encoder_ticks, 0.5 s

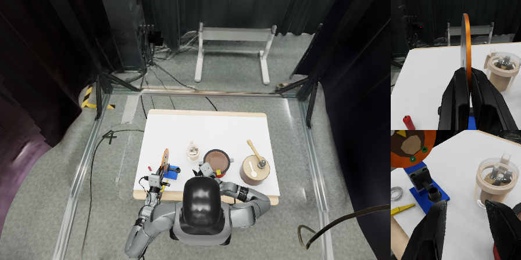R joints -28 -39 57 -33 57 26 -36, 253 24 186, 66 63 -41, 67 -74 -4, 37. L joints 35 41 -3 -30 -32 -12 5, 242 197 212, 98 -18 -7, -18 -98 2, 4. Camera -124 22 1224, 50 1 -87, 2 -100 0
1734,1606,2699,1667,2693,2341,1638,37,2446,2520,2009,1702,1689,1914,2101,4

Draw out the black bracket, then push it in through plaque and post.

1722,1848,2862,2084,2470,2101,1787,38,2453,2524,2016,1699,1694,1909,2101,0
